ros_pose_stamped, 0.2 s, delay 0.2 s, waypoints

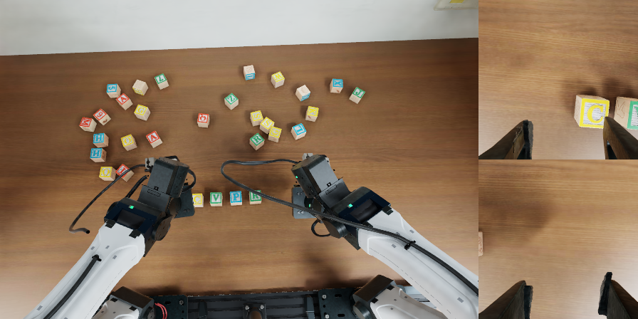R 239 -137 93, 37 6 -93, 2 -100 -6, 43. L 253 165 91, 41 -1 -91, 10 -99 6, 44. Camera 69 24 793, 36 -1 -93, -4 -100 -1
right_pose: {position: {x: 0.2385, y: -0.1365, z: 0.0928}, orientation: {x: -0.982, y: -0.003, z: -0.187, w: 0.032}}
right_gripper: {position: 0.0435}
left_pose: {position: {x: 0.2532, y: 0.1652, z: 0.0907}, orientation: {x: 0.976, y: 0.053, z: 0.210, w: 0.017}}
left_gripper: {position: 0.0438}

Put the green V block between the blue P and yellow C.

right_pose: {position: {x: 0.2381, y: -0.1368, z: 0.0927}, orientation: {x: -0.981, y: -0.004, z: -0.193, w: 0.030}}
right_gripper: {position: 0.0443}
left_pose: {position: {x: 0.2385, y: 0.2188, z: 0.0912}, orientation: {x: 0.978, y: 0.008, z: 0.208, w: 0.029}}
